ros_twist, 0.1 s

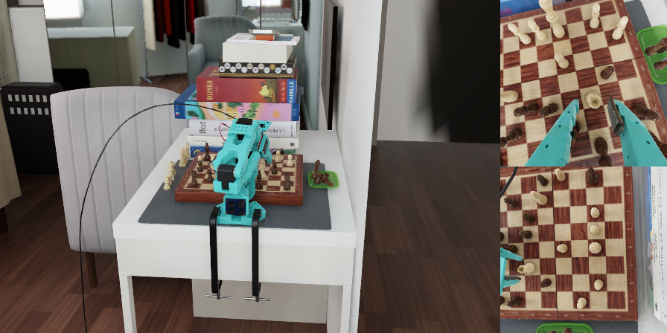R 137 -35 74, 68 -10 -73, -18 -98 -2, 22. Camera -1045 -149 492, 93 11 -34, 12 -99 -1

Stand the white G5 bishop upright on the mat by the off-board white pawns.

twist: {linear: {x: 0.019, y: 0.070, z: 0.030}, angular: {x: 0.01, y: 0.13, z: 0.44}}
gripper: {position: 0.022}
